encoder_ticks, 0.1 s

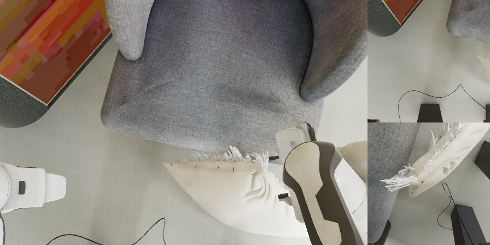R joints -7 -12 -9 -154 33 125 83, 356 -283 201, -5 51 -86, -98 -20 -6, 78. L joints -1 -38 1 -158 1 121 44, 337 251 313, 2 1 -100, 1 -100 -1, 78. Camera 324 -68 1083, 18 0 -98, -1 -100 0
1964,1910,1944,291,2422,3472,2988,78,2039,1615,2059,251,2060,3425,2549,78

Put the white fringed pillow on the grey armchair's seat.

1959,1971,1931,302,2512,3492,3046,78,2039,1615,2059,251,2060,3425,2549,78
